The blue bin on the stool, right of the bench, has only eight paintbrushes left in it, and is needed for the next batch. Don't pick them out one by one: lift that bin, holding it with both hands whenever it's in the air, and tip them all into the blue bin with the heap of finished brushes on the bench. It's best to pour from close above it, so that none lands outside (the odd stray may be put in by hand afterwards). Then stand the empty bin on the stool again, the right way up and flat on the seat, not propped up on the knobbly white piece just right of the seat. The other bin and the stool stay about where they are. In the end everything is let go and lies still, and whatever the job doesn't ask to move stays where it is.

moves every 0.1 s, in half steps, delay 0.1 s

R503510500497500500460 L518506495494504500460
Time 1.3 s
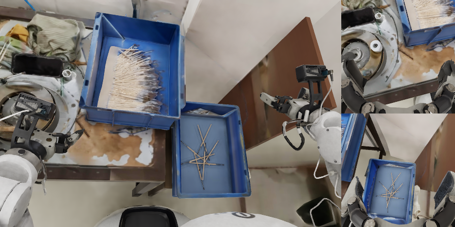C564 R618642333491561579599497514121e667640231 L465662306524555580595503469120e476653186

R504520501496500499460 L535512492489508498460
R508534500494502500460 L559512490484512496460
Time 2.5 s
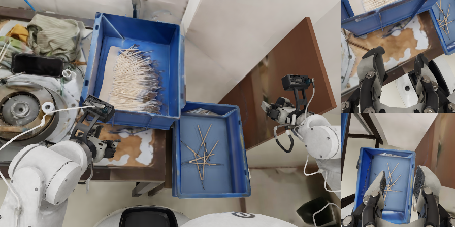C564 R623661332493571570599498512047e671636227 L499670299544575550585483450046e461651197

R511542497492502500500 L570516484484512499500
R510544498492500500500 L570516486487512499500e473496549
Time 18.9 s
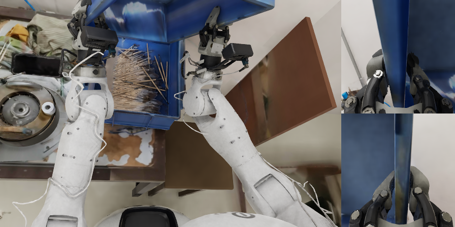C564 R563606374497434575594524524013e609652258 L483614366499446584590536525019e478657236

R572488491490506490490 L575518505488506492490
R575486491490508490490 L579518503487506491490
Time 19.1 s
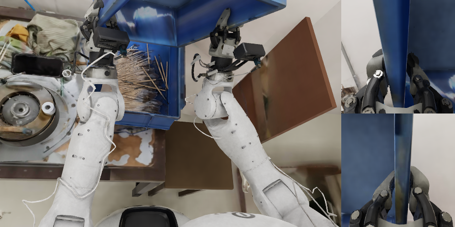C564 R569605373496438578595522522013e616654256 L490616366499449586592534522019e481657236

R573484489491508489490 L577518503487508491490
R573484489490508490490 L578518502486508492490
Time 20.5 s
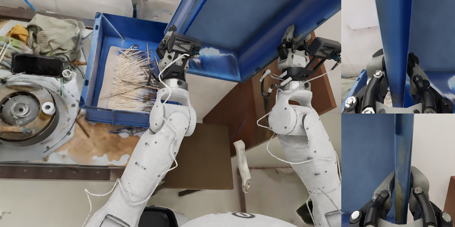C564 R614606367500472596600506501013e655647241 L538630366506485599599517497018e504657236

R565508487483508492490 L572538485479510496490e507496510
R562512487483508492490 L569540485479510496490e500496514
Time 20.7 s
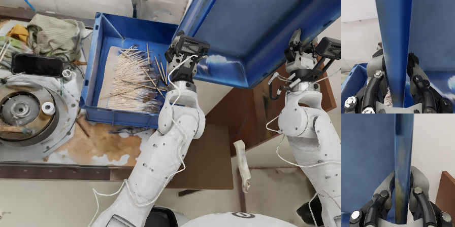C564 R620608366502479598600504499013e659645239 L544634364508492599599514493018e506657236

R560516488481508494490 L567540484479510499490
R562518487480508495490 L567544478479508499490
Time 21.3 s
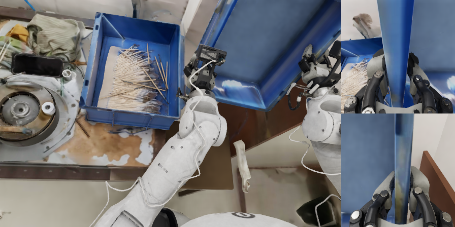C564 R636619362509504600600499491013e669636233 L561646359515517597598507484018e509655239

R542538487479506496490e511490483 L544556470476508502490
R538546486477504495490 L541562468475508501490
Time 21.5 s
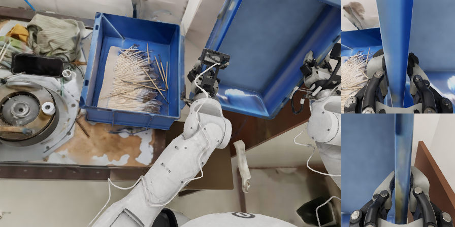C564 R640624360511513599599498489013e671635231 L565651356517525595598505481018e509655239

R535550486477504495490 L537564466475508501490e495498509
R531556488476504497490 L531566464475506504490e488498513
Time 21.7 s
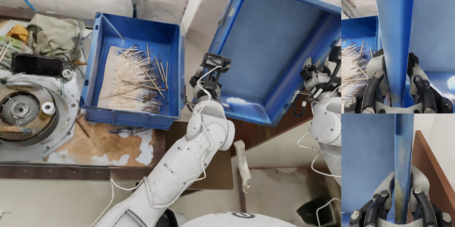C564 R643630359512522597599496488013e672634230 L568657353519534592598502479018e510655239

R528558488476504499490 L526564464476506505490
R525558488477504498490 L524564465476506505490
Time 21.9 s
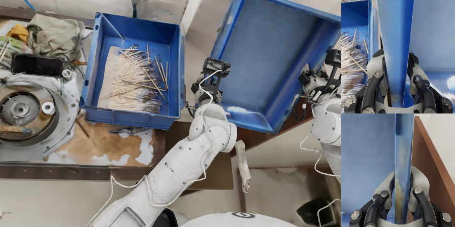C564 R646636357513531594599495487013e673632229 L571663350521542588597501477018e509655241

R521562487477504498490e498504496 L519566463475506504490
R518566487476502499490e496508499 L516570460475504504490e492500506
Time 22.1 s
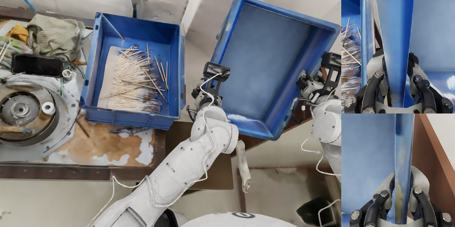C564 R648643355515539591599494486013e674632228 L572669347521549584597499476018e509655240

R517564488479502499490 L514566461476504505490e488500510
R515562487479502499490 L510562463479506508490
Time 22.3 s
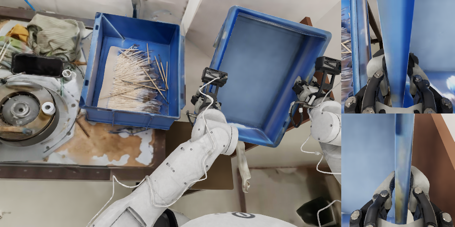C564 R649650353515547587599494486013e673633228 L574675343522557579597497476018e509655241

R511564486479502499490 L509562462478504506490
R509564487480500501490 L507562460479504505490
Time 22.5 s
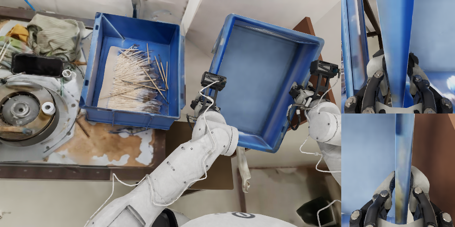C564 R650657351516554583599493486014e673633228 L574680340522563574597496475018e508654241

R507564484480500501490 L504564460479504505490e492500503
R505568483480500501490 L501564458476504505490e489500506
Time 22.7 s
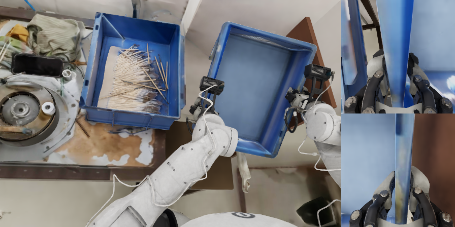C564 R651664350515560578599493486014e673633229 L575685336522569569597495475017e508655241

R504566484480500501490 L499560460479504508490
R502562486482498502490 L499558460480502506490
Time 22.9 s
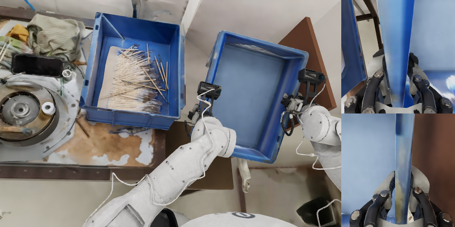C564 R651672347515566573599493486014e672634229 L575691332522574563597493475017e508655242

R501564484480498501490 L499560458480502506490
R498566482480498501490 L496560458479502505490
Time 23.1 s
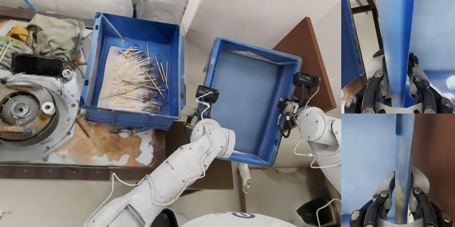C564 R651678345514571569599493487014e671634230 L574695329521579558597493475017e508655242

R495566482482498502490 L493558458479502505490
R495566482482498502490 L492558456479502508490e494500503
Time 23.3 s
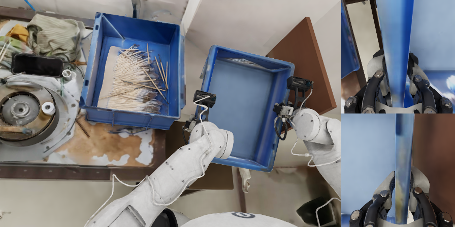C564 R650685343513576563599493487014e671636230 L574700326520583552597492476017e508655241

R497566480482498502490 L493558455479502508490e493500504
R494564480483496503490 L490554458482502508490
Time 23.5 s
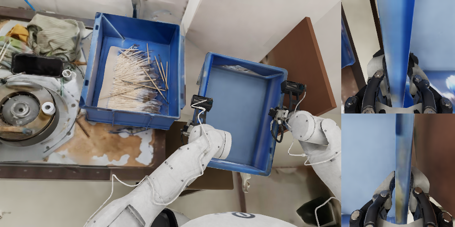C564 R650693340512581558599493488014e669637231 L573705322518587546597491477017e508655241

R491564480483496503490 L487554455482502508490
R489566479483496503490 L487554452482502508490
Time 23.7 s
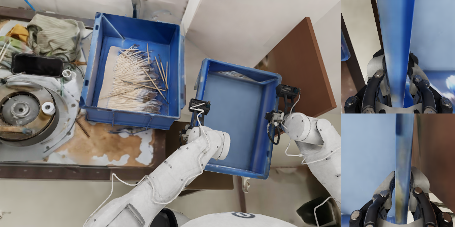C564 R649699338511584553599494489014e668638232 L572709319517590541597492478017e507655242

R487566479483494503490 L486554451482500508490
R487566479483494503490 L487554449482498508490
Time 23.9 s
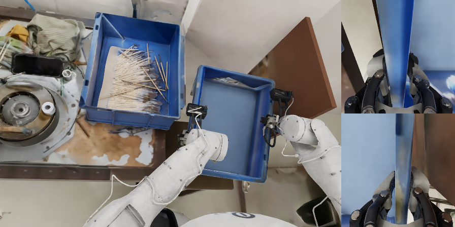C564 R648706336509587548599495491014e667640232 L571713315515592536597492479017e507655241

R487566479483494503490 L487552449482498508490
R484566479485492505490 L484550447482498508490
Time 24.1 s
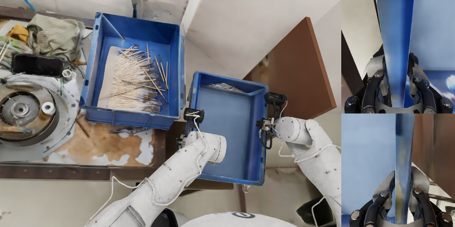C564 R646712334507590543600496492014e665641233 L570717311513594531598493481017e508655240

R481566479486492506490 L481550447483496509490
R481566479486492506490 L483548445485496508490
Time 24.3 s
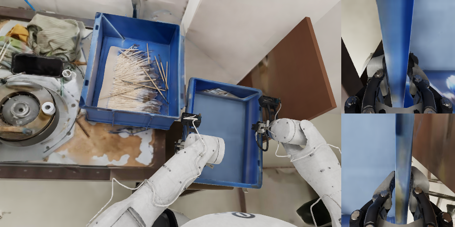C564 R644719331504592538600498495014e663643234 L568721307511596526598494484017e508655239

R480566481489490506490 L484548447486496509490
R478566482492490506490 L483550448488496510490
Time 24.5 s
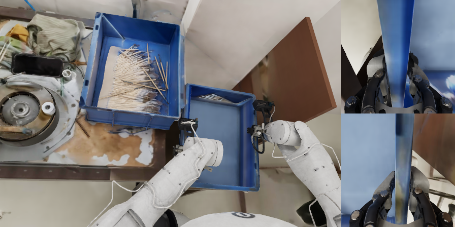C564 R642726329501594534600500498014e661645235 L567725303508597522599495487017e508656238

R483554486493492504490 L486544454492496509490
R490548490494494503490 L492546462493500507490
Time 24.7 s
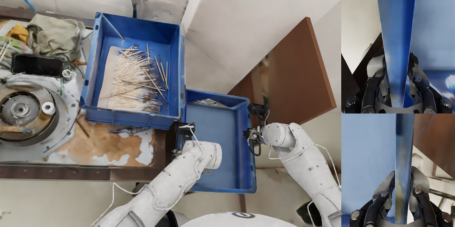C564 R640732328498595531600502500014e659646236 L565729299505598519599497490017e509656237

R496544493 L496548472496502504490
R498540493497496500490 L496546475494502503490
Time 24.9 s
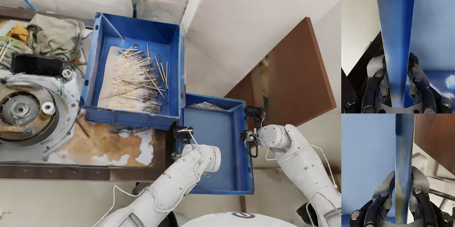C564 R639737327496595530600503501014e657647237 L565732297504598518600498491017e510656236

R497534494 L496540475493502502490
R500518497 L498526482494502503490
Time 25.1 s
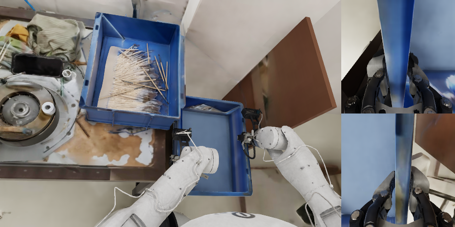C564 R639741326496596529600504502014e656648237 L565736296503599517600498492017e511656235

R500514500 L498524484
R501514501 L500526486
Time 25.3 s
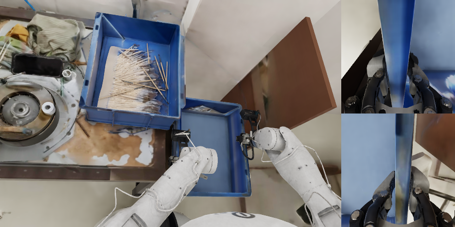C564 R638743326496596528600504502014e655649237 L565737296503599516600498492017e511656235

R500516500 L497526486
R500512503 L498522487
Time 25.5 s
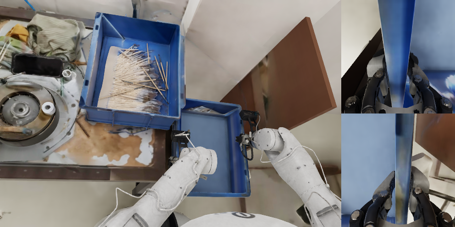C564 R639744325496596528600504502014e654649238 L565739295503599516600498492017e512656235

R500510503 L498522487
R500510503 L498522487
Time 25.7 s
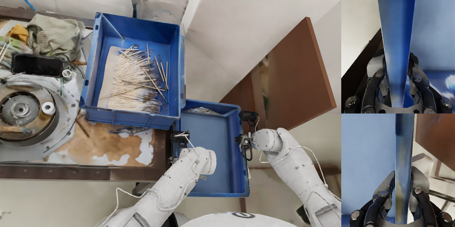C564 R639746325496596528600504502014e653650238 L565740295503599516600498492017e513655235

R499512501 L497522486
R499508501 L497518486
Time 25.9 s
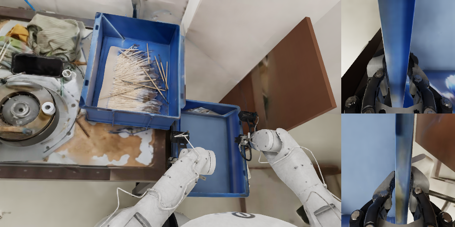C564 R638747325496596528600504502014e653650238 L565742295503599516600498492017e513655235

R501504501 L498514487
L500510489
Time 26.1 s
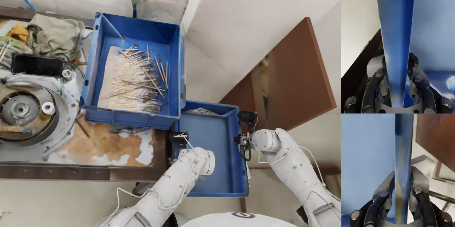C564 R638747326496596529600504502013e652650239 L565742295503599516600498492017e513655236

L498510487
L500510486
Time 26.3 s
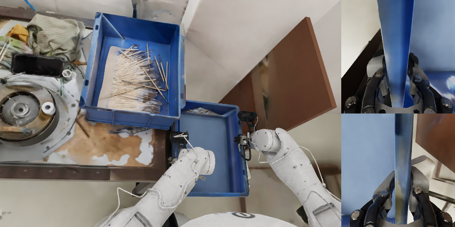C564 R638747326496596529600504502013e652650239 L565742295503599516600498492017e513655236

L500510486
L498508487
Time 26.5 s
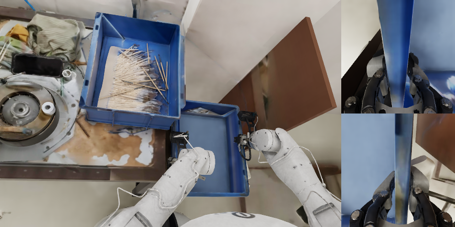C564 R638747326496596529600504502013e652650239 L565743295503599516600498492018e514655236

L498506487
L500506489
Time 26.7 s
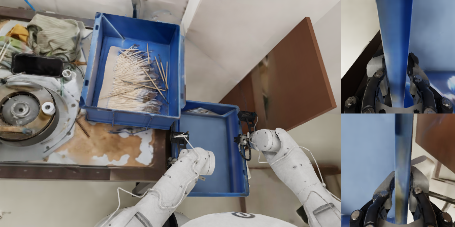C564 R638747326496596529600504502013e652650239 L565743295503599516600499492018e514655236

L500506489
L498506490
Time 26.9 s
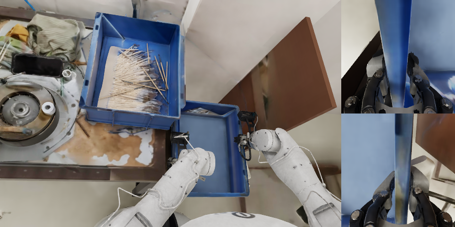C564 R638747326496596529600504503013e652650239 L565743295503599516600499491018e514655236

L498504490
R501502499499500499540 L498504490497502500536
R501502499499500499540 L498504490497502500536
R500500497499500501535 L500504494499500499530
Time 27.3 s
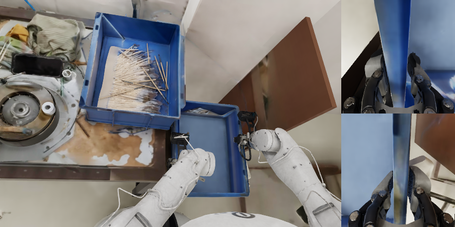C564 R639747326497596529600503503029e652650239 L564743294502599515600499490033e513655235

R494500497499500501515 L503498503501500499511
L503498503
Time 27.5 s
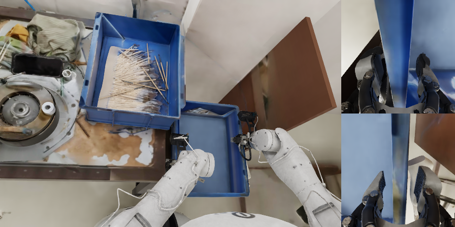C564 R639747326496596529600503503052e652650239 L564744294502599515599499490052e513655235

L503498503
hold
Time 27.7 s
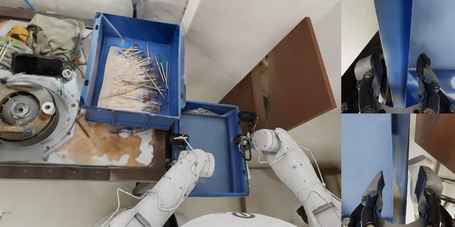C564 R639747326496596528600503502053e652650239 L564744294502599515599499490053e513655235

hold
R498456496 L503454500503504500500
R500412494 L507410498506508500500
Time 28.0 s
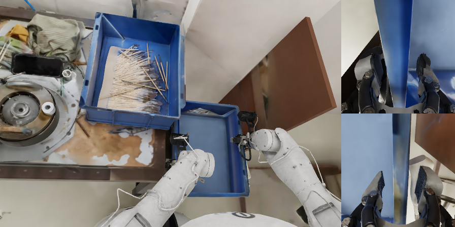C564 R638746325496596528600503503053e653650238 L564742293502599515599499490053e512656235

R504388498 L511388502510510498500
R504388496 L510390498510510498500
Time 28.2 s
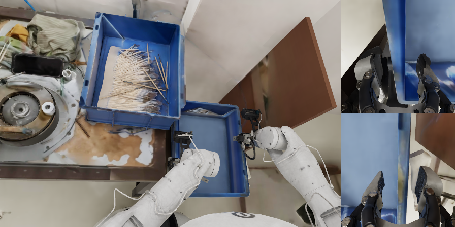C564 R638737325496596527600503502053e657647236 L565732293502599517599500487053e509657234

R503432497 L506434500507506498500
R504476501 L504476504e498502493
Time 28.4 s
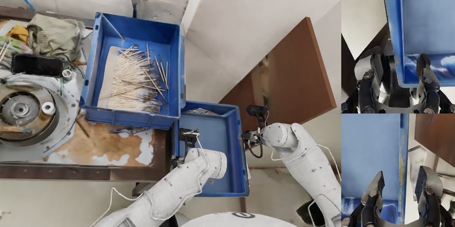C564 R638727324496596528600503503053e661645235 L566723293504598519599500484053e506658234

Le505502491
hold
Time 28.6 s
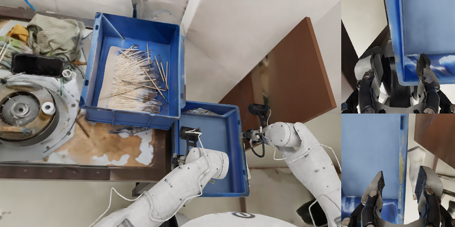C564 R638725324496596528600503503053e662644234 L566721293504598520599500483053e506658234

hold
hold
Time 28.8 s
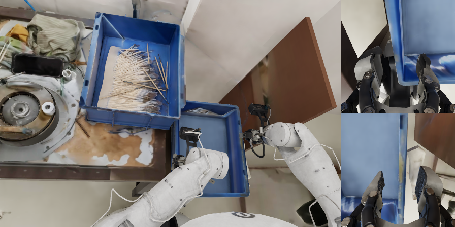C564 R638725324496596528600503503053e662644234 L566721293504598520599500484053e506658233

hold
hold
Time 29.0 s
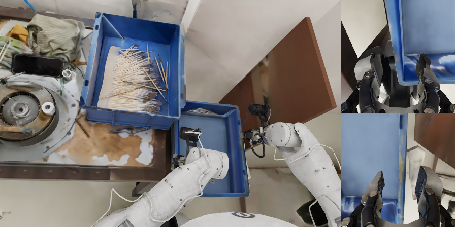C564 R638725324496596528600503503053e662644234 L566721293504598520599500484053e506658233

hold
hold
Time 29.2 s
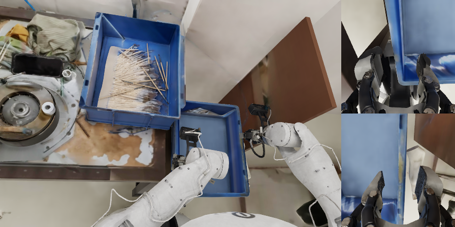C564 R639725324496596528600503503053e662644234 L566721293504598520599500484053e506658233

hold
hold
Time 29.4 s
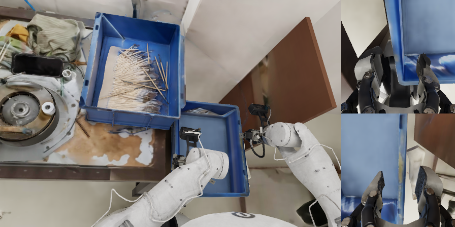C564 R639725324496596528600503503053e662644234 L566721293504598520599500484053e506658233

hold
hold
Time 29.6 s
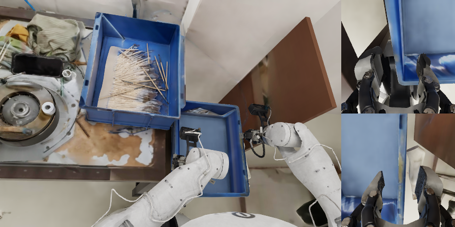C564 R639725324496596528600503503053e662644234 L566721293504598520599500484053e506658233

hold
hold
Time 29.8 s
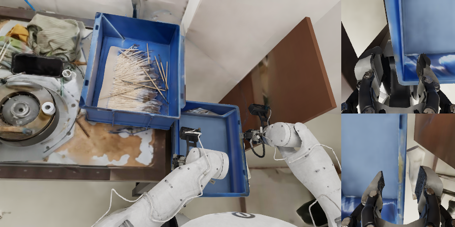C564 R639725324496596528600503503053e662644234 L566721293504598520599500484053e506658233

done
